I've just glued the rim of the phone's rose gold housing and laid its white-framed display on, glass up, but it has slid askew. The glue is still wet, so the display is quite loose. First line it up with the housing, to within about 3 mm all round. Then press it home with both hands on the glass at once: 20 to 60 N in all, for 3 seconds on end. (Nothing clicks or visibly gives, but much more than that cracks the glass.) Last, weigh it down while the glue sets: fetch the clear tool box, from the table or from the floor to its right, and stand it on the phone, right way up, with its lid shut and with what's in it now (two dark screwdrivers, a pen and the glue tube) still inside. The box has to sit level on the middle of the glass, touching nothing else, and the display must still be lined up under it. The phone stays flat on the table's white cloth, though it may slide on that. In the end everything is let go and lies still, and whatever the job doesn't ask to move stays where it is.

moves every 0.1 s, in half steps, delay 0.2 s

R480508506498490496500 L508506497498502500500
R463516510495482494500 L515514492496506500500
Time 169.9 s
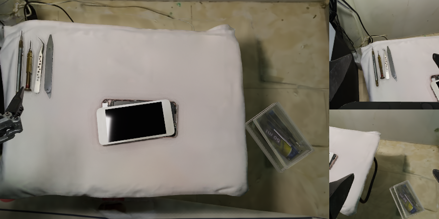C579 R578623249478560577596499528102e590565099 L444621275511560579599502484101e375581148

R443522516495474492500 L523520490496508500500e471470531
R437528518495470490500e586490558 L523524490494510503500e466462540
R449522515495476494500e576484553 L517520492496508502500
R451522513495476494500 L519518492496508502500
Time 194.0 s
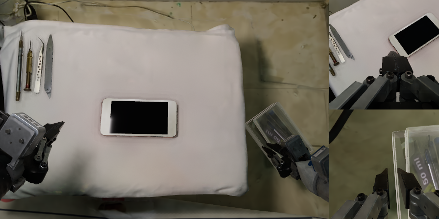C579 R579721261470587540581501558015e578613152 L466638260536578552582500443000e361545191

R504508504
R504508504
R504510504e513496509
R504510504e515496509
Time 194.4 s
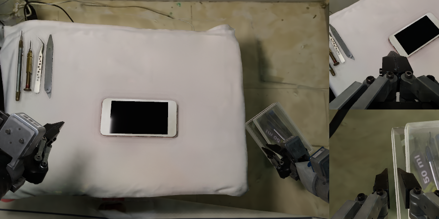C579 R580724260470587540581501558015e579613153 L466638260536578552582500443000e361545191

R504512502
R500510504
R500510504
R501510506
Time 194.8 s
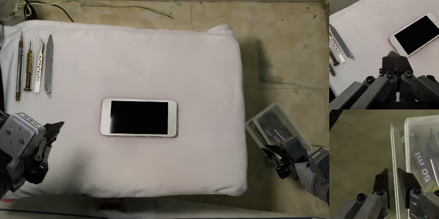C579 R580726260471587540581501558015e580612154 L466638260536578552582500443000e361545191

R498510504
R498510504
R496512504
R496512504
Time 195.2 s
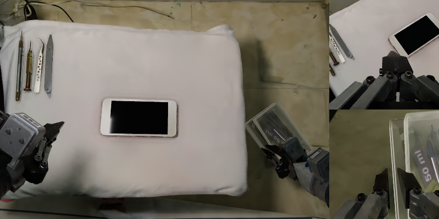C579 R581728260471587540581500558015e580613156 L466638260536578552582500443000e361545191

R496512504
R498512504
R496510504
R496510502
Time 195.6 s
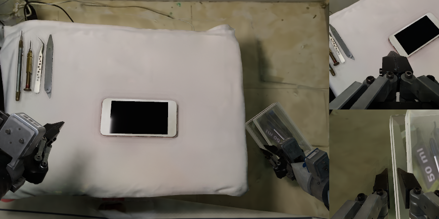C579 R581731260471587540581500558015e580613157 L466638260536578552582500443000e361545191

R496512502
R496512502
R496506504e509498507
R500500500
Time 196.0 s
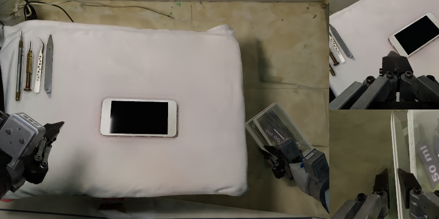C579 R581733261471586541581500558015e580613159 L466638260536578552582500443000e361545191

R500500500
hold
hold
hold
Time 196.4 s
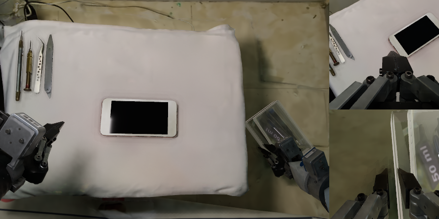C579 R581733261471586541581500558015e581613159 L466638260536578552582500443000e361545191

hold
R500474500
R500446500
R500430504
R501426508
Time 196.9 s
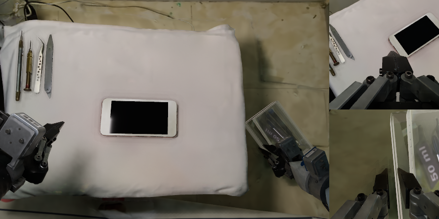C579 R580729260470587540581501558015e581612157 L466638260536578552582500443000e361545191

R501454506
R501480506
R500496500
hold
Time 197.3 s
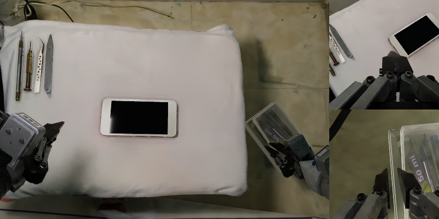C579 R580720261471587541581500558015e583611152 L466638260536578552582500443000e361545191

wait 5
R500504502
R498510502502498500500
R498514504
R498514504
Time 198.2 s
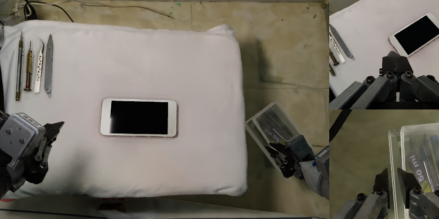C579 R581720261470586541581500559015e583611152 L466638260536578552582500443000e361545191

R499512506500498500500
R496510504
R496510504
R498512502
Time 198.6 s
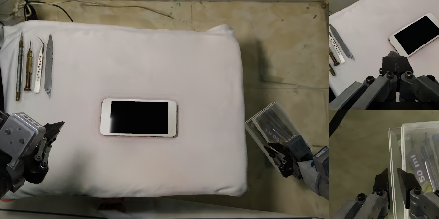C579 R580722261470586541580500559015e583611153 L466638260536578552582500443000e361545191

R498514504
R496510502
R496510502
R496512502
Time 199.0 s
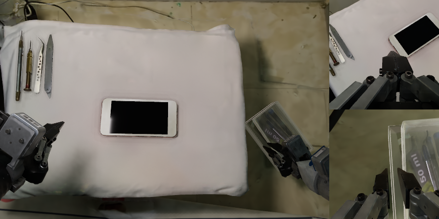C579 R581725261470586541580500560015e583612155 L466638260536578552582500443000e361545191

R496514502
R496510502
R496510504
R496512504
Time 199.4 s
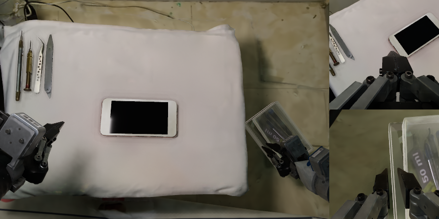C579 R581727261470586541580500560015e582612156 L466638260536578552582500443000e361545191

R496514504
R496510502
R496510502
R496512502
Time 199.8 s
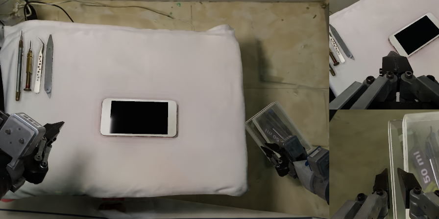C579 R581729261470586541580500560015e582612157 L466638260536578552582500443000e361545191

R496514502
R494510503
R494510503
R496512502
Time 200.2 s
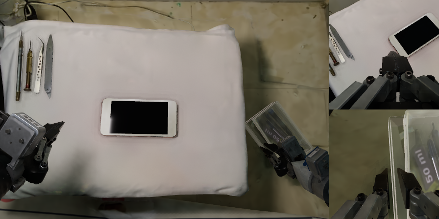C579 R581731261470586541580500560015e582613158 L466638260536578552582500443000e361545191

R496516502
R498512500
R496504502
hold
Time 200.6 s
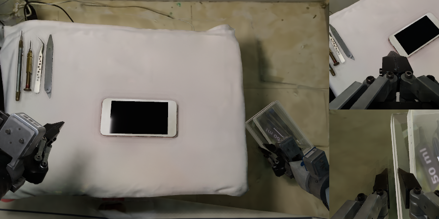C579 R580733261470586541580500560015e581613160 L466638260536578552582500443000e361545191

hold
hold
hold
hold
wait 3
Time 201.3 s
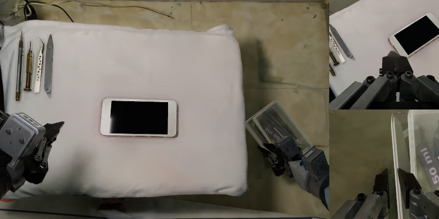C579 R580733262470586541580500560015e581613160 L466638260536578552582500443000e361545191

R502502500500498500485
R504502502500498500485
R504500500500500500492
R506500499
R506500499
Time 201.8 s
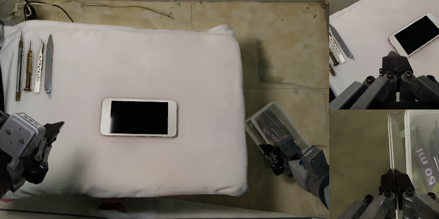C579 R580733262469586541580500560003e581613161 L466638260536578552582500442000e361545191

R506500499
R506500499
R504500500
R504500500
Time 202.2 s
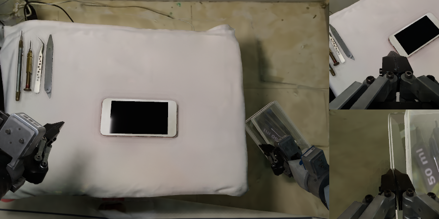C579 R580733262470586541580500560003e581613160 L466638260536578552582500442000e361545191

R504500500
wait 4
R500472500
R500446498
R499408506
R495386513
R495376515
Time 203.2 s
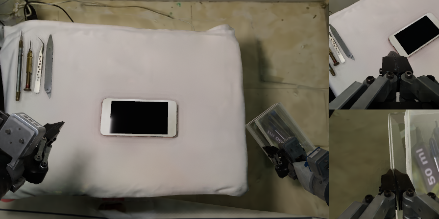C579 R581725260470587539581501559003e583611154 L466638260536578552582500442000e361545191

R491376513
R493378509
R493378509
R493378509
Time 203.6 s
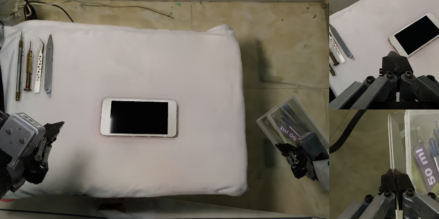C579 R581702261470587540581501559003e587607145 L466638260536578552582500442000e361545191

R493378509
R493378507
R495378507
R476384504502492500498
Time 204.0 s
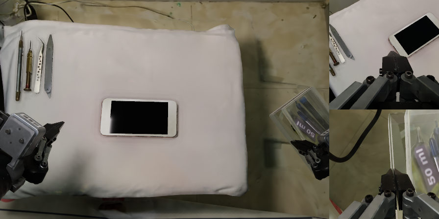C579 R581679261470587540581501559003e592603140 L466638260536578552582500442000e361545191

R458390504502488500498
R436426502502482500498
R423454510506480501498
R420472504504478502498e502506516
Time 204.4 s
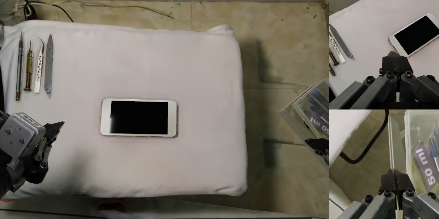C579 R575660260468587537576500565003e595601140 L466638260536578552582500442000e361545191

R418484500502478502498
R420492502502476502498
R420498500500476502498
R450498503500486500498
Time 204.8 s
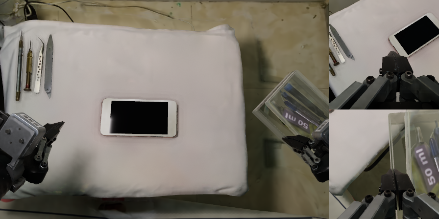C579 R560658260462586533566500575003e594603143 L466638260536578552582500442000e361545191

R448496501502486500498
R434498501502480500498
R418496500502476502498
R450494501500486502498
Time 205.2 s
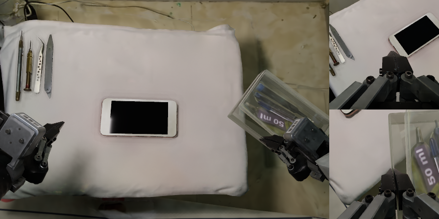C579 R548659259459587528557500582003e595603147 L466638260536578552582500442000e361545191

R450496499500486500498e511500527
R436498500502480500498e512502535
R417498498502476502498
R450498501500486502498
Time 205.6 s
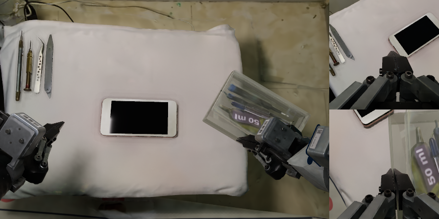C579 R537659258456587523546500589003e596604153 L466638260536578552582500442000e361545191

R450498501500486502498
R434500501500482500498
R415498496500476502498
R446496499502486502498
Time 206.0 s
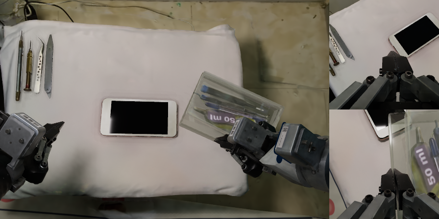C579 R526660257454587518536500593003e596605159 L466638260536578552582500442000e361545191

R448498501502486502498
R434498499500480500498e495506549
R415496496500476502498e490506561
R448496501500486502498
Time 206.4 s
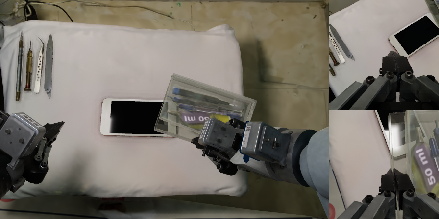C579 R514661256452587512524500597003e594607166 L466638260536578552582500442000e361545191

R448500499500486502498
R436502498500482500498
R423498496500478502498
R438504498502482502498
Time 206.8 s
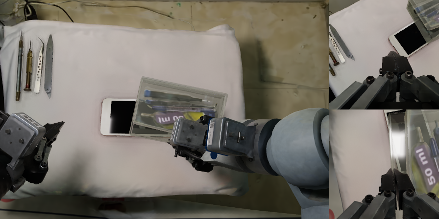C579 R503662256451587506513500599003e592608175 L466638260536578552582500442000e361545191

R452508501502486502498
R460508498500490502498e491500533
R468506501500492500498e497496532
R482502502500494500498
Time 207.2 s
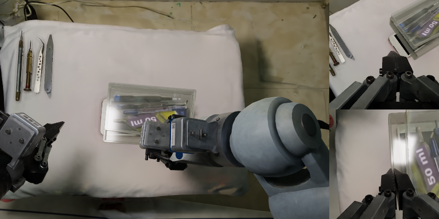C579 R493663255450586502504500600003e588610181 L466638260536578552582500442000e361545191

R490506503
R490508501
R490510499
R492510497
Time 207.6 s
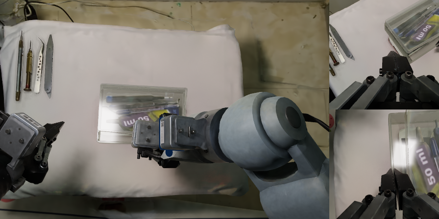C579 R492666255450587501502500600003e588609184 L466638260536578552582500442000e361545191

R492508497
R492508497
R490506497
R492502497e503498506
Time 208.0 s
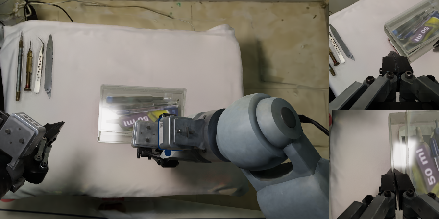C579 R492668255450587501502500600003e587610184 L466638260536578552582500442000e361545191

R492498497e503498508
R496496500
R496494502
R496494502
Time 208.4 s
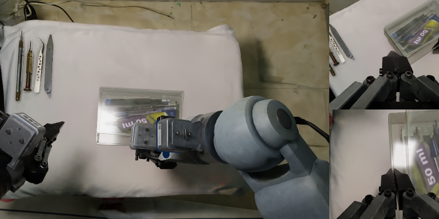C579 R491669255450587501501500600003e587610184 L466638260536578552582500442000e361545191

R496496500
R496496500
hold
hold
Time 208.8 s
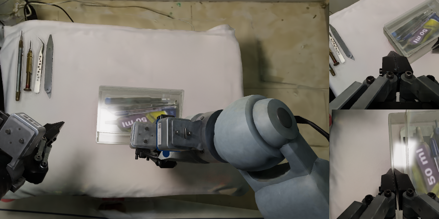C579 R491669255450586501501500600003e587610184 L466638260536578552582500442000e361545191

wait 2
R500502500
R500506502
R500508502
R502508502
R502506502
R500506500
R500506500
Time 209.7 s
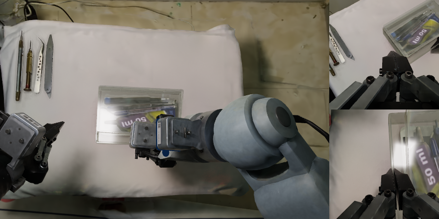C579 R491669255450586501501500600003e587610184 L466638260536578552582500442000e361545191

R500504500
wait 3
R500502498500500500514
R500502496500500500507
R500496496
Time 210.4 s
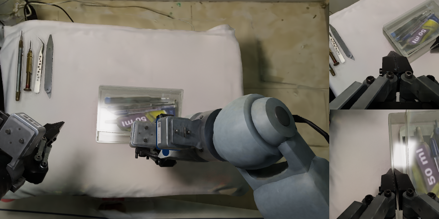C579 R491670255450586501501500600005e587610184 L466638260536578552582500442000e361545191

R502492498
R502476500
R504464500
R504454504
